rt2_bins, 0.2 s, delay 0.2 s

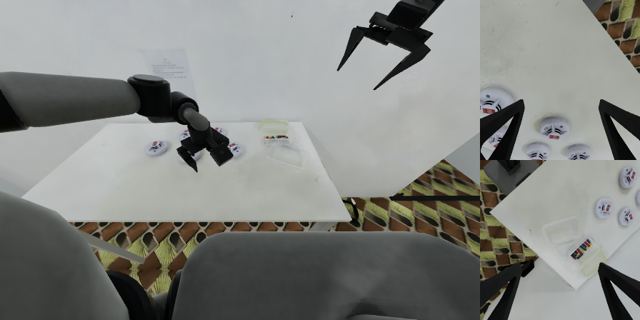R 445 -219 383, -1 35 -94, 64 72 26, 90. L 384 164 158, 0 0 -100, -68 74 0, 89. Base. Camera 64 58 494, 70 1 -72, 0 -100 -1

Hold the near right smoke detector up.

0 128 128 128 128 128 128 1 128 128 128 128 128 128 2 136 129 128
